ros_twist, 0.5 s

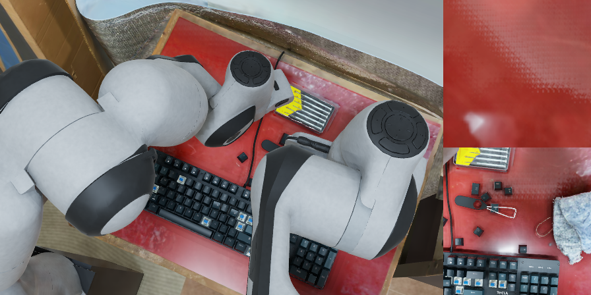R 332 -232 303, -1 2 -100, -3 -100 -2, 78. L 465 -45 17, 0 -1 -100, 66 -75 1, 24. Camera 117 -108 1166, 23 8 -97, 31 -95 0

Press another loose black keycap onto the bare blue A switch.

right_twist: {linear: {x: 0.000, y: 0.000, z: 0.000}, angular: {x: 0.00, y: 0.00, z: 0.00}}
right_gripper: {position: 0.078}
left_twist: {linear: {x: 0.002, y: 0.001, z: 0.001}, angular: {x: 0.00, y: 0.01, z: 0.00}}
left_gripper: {position: 0.021}
